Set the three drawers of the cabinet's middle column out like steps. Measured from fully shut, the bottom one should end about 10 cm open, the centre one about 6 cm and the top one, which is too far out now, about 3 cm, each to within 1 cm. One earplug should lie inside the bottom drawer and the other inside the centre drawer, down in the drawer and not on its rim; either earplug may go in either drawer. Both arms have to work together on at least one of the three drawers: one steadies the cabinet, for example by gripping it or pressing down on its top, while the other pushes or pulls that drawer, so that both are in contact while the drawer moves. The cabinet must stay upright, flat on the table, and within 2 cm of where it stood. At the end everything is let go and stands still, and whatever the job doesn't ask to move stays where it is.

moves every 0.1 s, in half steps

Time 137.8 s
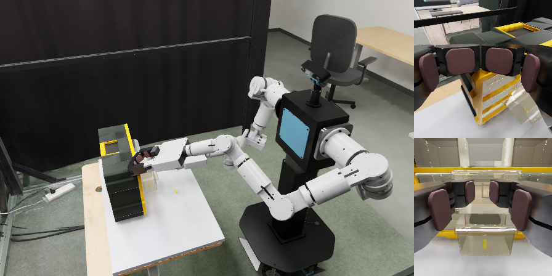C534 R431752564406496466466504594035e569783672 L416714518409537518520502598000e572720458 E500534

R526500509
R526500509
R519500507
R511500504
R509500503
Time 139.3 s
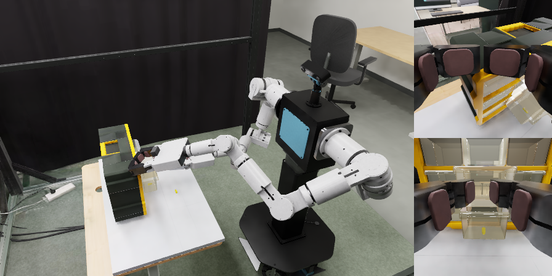C534 R441754568406495466466503594035e577784677 L416714518409537518520502598000e572720457 E500534

R517484506
R520482505
R520482505
R513488505
R504496501
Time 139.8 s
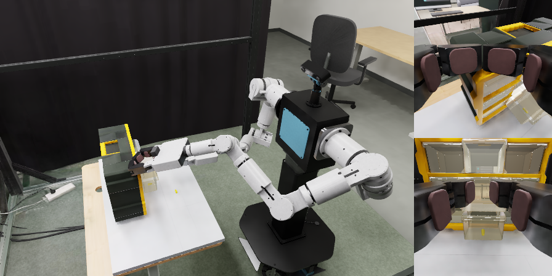C534 R445750570406494466466503594035e579784679 L416714518409537518520502598000e572720457 E500534

hold
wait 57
R500504500501498498500e499500508
R499516497504488499500e491494542
R501524496508476501500e483484583
R509532499511470500500e477470613
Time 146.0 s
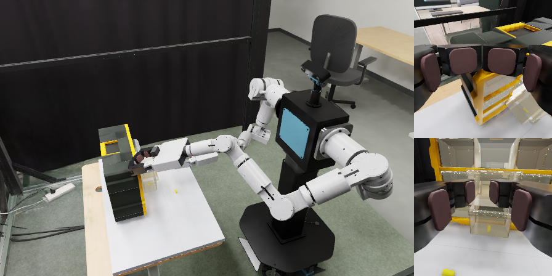C534 R447754567411497454454499589035e577781689 L416714518409537518520502598000e572720457 E500534

R519526505511466498500e474458625
R534522506513464498500e479446624
R543514509511466498500e482442615
R541508510510474497500e485448588
R527502508504484499500e492466552
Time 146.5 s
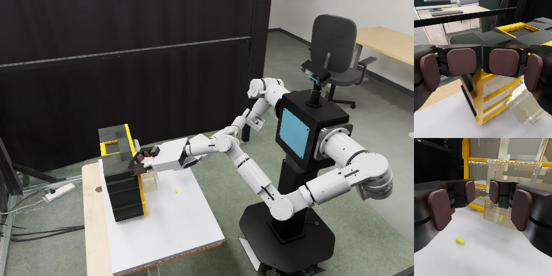C534 R457758567429504430430494571035e572769716 L416714518409537518520502598000e572720457 E500534

R509500505e497486520
R499502504
hold
hold
hold
R503506492503498499500e488494504
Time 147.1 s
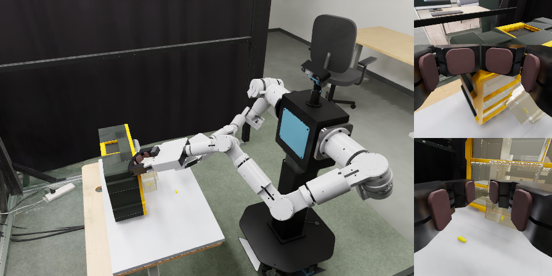C534 R457758568430504429429494570035e571767719 L416714518409537518520502598000e572720457 E500534

R511522470506488496500e469486508
R521540448508476494500e451476512
R525550441509468493500e437464516
R521550452510464491500e428452519
R512538472510466489500e424442522
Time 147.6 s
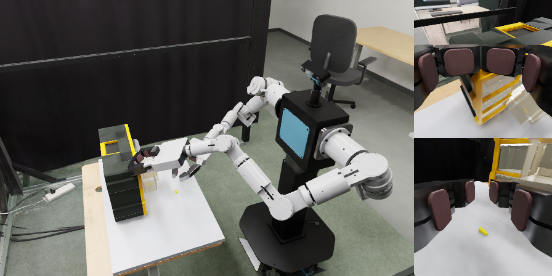C534 R464769555452515413412497548035e557758723 L416714518409537518520502598000e572720458 E500534

R499520497508470490500e430434524
R483496517503474492500e443432524
R479472529497478490500e448430526
R469456538496486494500e462440523
R471456534495492496500e475456517
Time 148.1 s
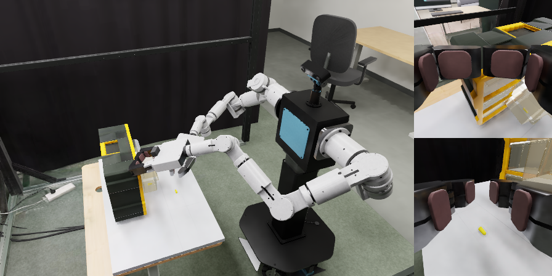C534 R461764560473517405404504528035e543743728 L416714518409537518520502598000e572720457 E500534

R479468522e486474510
R492490510e495490502
hold
hold
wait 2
R501512498500496500500e494502494
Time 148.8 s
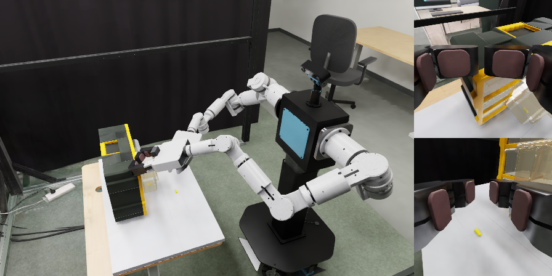C534 R459762562474517405404504527035e541740729 L416714518409537518520502598000e572720457 E500534

R503540491501490498500e481506481
R505572485502484494500e470512466
R509586482499480496500e461514450
R505580485498478499500e454512443
R503564491497478501500e454508439
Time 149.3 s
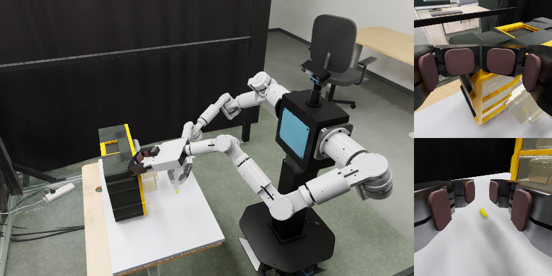C534 R462781560491516402401506510035e534742719 L416714518409537518520502598000e572720458 E500534

R497542497496482505500e459504443
R488528504498488506500e469502455
R494512500499492504500e480500472
R496504499e493500489
hold
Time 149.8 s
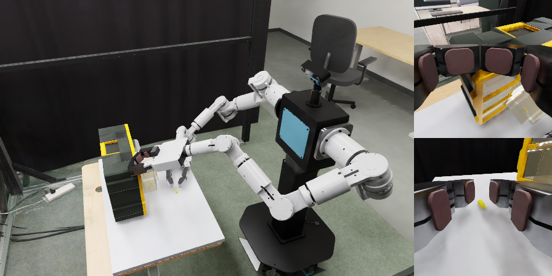C534 R461785559499514401400503501035e527743710 L416714518409537518520502598000e572720458 E500534

hold
hold
hold
hold
hold
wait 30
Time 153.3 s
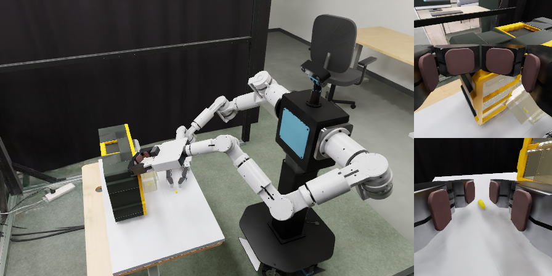C534 R461785559499514401400503501035e527743710 L416714518409537518520502598000e572720458 E500534

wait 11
R501504498500500500508
R499510496500500500508
R500512494
R502510494
R502508494
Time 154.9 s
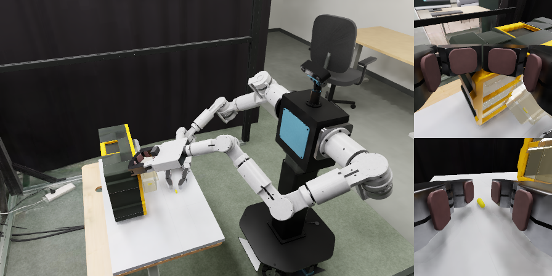C534 R460787558499514401400503501040e527744708 L416714518409537518520502598000e572720458 E500534

R500508494
R499506496
R501506498
R501506498
R501506496
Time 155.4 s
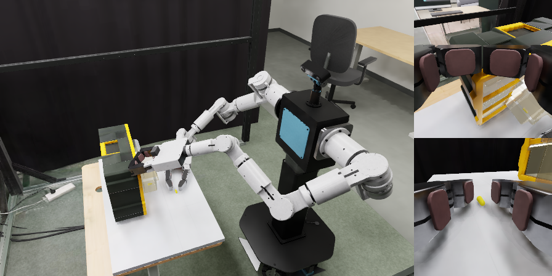C534 R460788557499514401400503501040e527745707 L416714518409537518520502598000e572720458 E500534

R499506496
R501504498
R501504498
R500506500
R500506500
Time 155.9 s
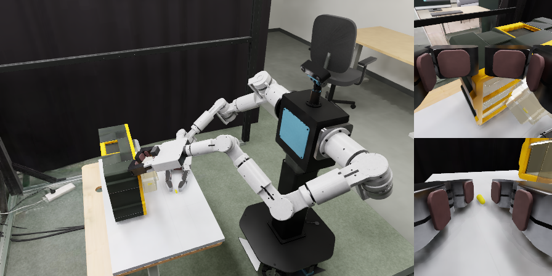C534 R460790557499514401400503501040e527745706 L416714518409537518520502598000e572720458 E500534

R500506500
R500506500
R500506500
R500506500
hold
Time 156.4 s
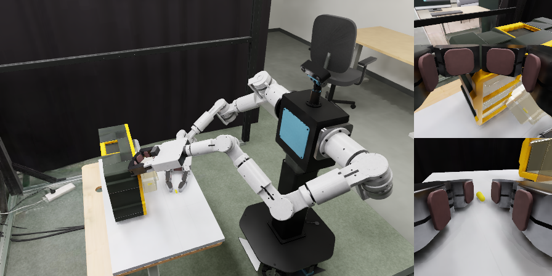C534 R460791557499514401400503501040e527746706 L416714518409537518520502598000e572720458 E500534

hold
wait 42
R504500501500500500478
R506500502500502500478
hold
hold
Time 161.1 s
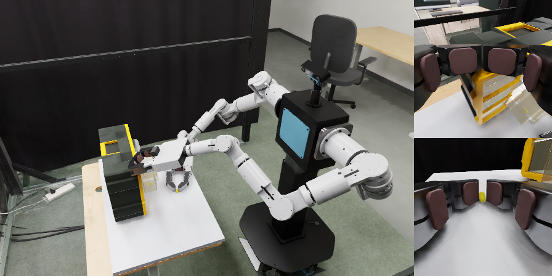C534 R462791556499513401400503501015e527746707 L416714518409537518520502598000e572720457 E500534

hold
hold
R500490500
R500478500
R499484502
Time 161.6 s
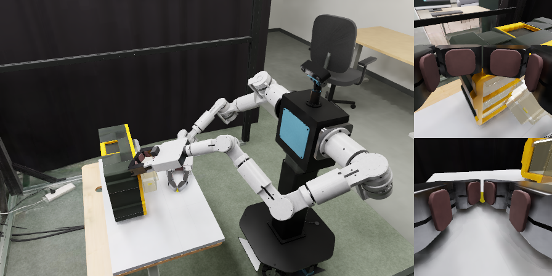C534 R462790556499514401400503501016e527745708 L416714518409537518520502598000e572720457 E500534

R499482504
R500476506
R499472508
R499478508
R499490504
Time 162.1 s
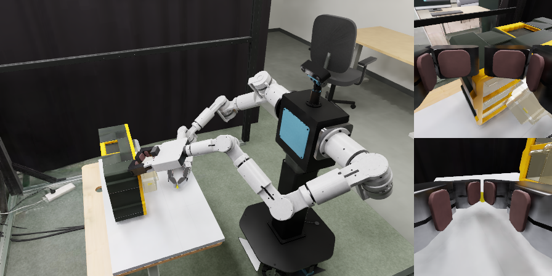C534 R462785558499514401400503501016e527743711 L416714518409537518520502598000e572720457 E500534

hold
hold
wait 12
R501500496e499502497
R500500487e498504493
R496502475499502502500e497506490
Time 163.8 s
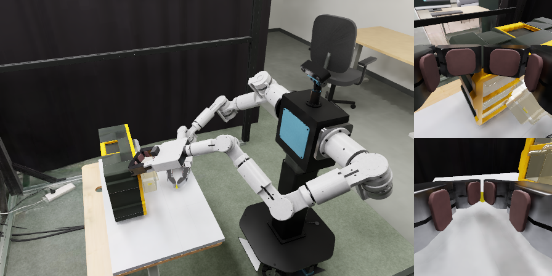C534 R461784557498514401400503502016e527743710 L416714518409537518520502598000e572720458 E500534

R494502462501504503500e498510487
R497500450502506501500e499512485
R496494439499508502500e499514480
R494494432499508502500e499518474
R495492426501510503500e498520470
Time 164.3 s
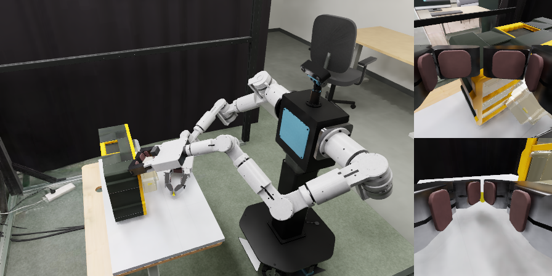C534 R459784542490515402400501510016e527746705 L416714518409537518520502598000e572720458 E500534

R494484421501512503500e500522470
R498476421499512502500e501524467
R498470423497512501500e503524463
R498464423497514501500e503526461
R498458427499516502500e506526460
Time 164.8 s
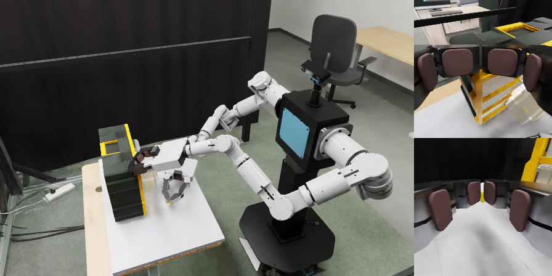C534 R456777521477515404403499524016e528753696 L416714518409537518520502598000e572720458 E500534

R500452434498518499500e507526458
R497446444496518499500e509526457
R500440451497518497500e509524457
R496438463497520497500e510524455
R501436473495520496500e514526454
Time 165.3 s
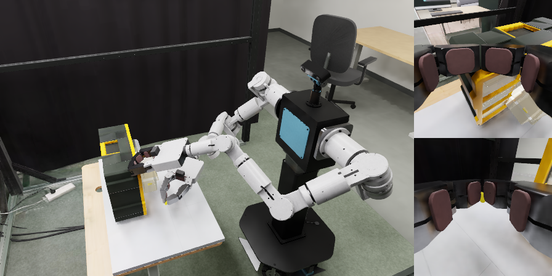C534 R454763509459514410409501542016e530759684 L416714518409537518520502598000e572720458 E500534

R498436487496522494500e516524455
R499438497496522494500e516522455
R499440508496520492500e517522457
R498446518495520490500e517520457
R499450525495520490500e519518460
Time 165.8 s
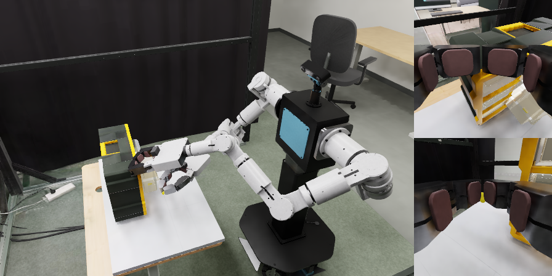C534 R452748511442516420421509560016e534765672 L416714518409537518520502598000e572720458 E500534

R501458532495520490500e519516460
R501464539495520490500e519516464
R502472541496518488500e518514466
R504478542496514488500e517512470
R504484542497514490500e516510474
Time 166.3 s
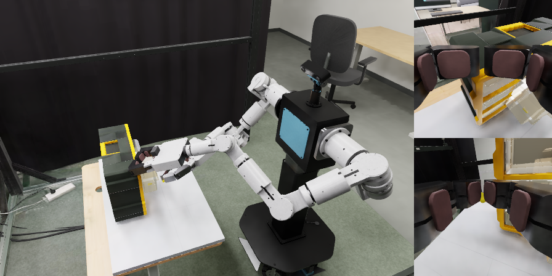C534 R452740523430520431434518573016e539769664 L416714518409537518520502598000e572720458 E500534

R504488537497512490500e513508475
R505494534499510491500e512506479
R503496529498508493500e508504484
R504498518498506495500e506504489
R502500511e505502493
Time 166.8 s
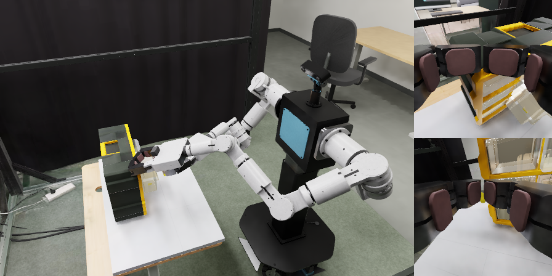C534 R452738531426523437441524577016e541770659 L416714518409537518520502598000e572720458 E500534

Re501500496
hold
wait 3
R484498509503504499500e491494490
R446494534510512497500e477480470
R409486563517520495500e463464449
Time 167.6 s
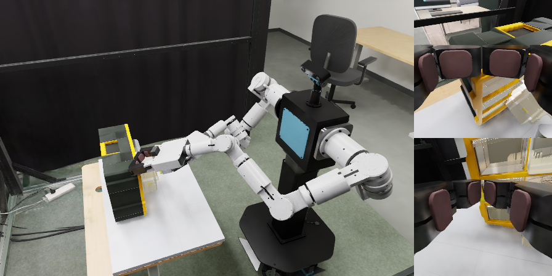C534 R444738537423528443447520582016e539767655 L416714518409537518520502598000e572720458 E500534

R395482586520526490500e452448432
R408484592524526485500e448434420
R438488586526522480500e452424415
R471492570524516475500e457418419
R498496552521508476500e467424431
